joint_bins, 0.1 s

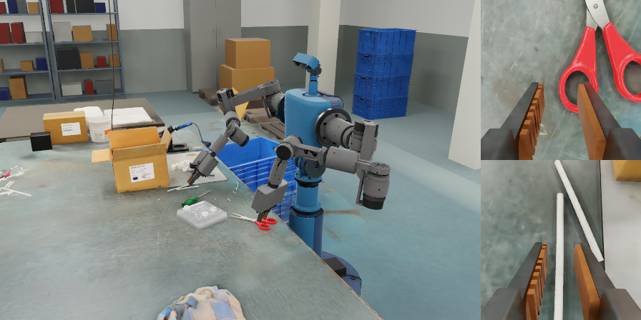R joints -18 80 -86 -148 -77 -98, 518 -137 32, 65 1 -76, 2 -100 0, 17. L joints -5 22 -115 -99 76 14, 367 331 52, 14 -28 -95, -88 -48 1, 21. Camera 942 1678 811, -32 -88 -34, -94 34 0

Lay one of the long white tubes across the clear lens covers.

128 128 128 128 128 128 58 128 128 128 128 128 128 75
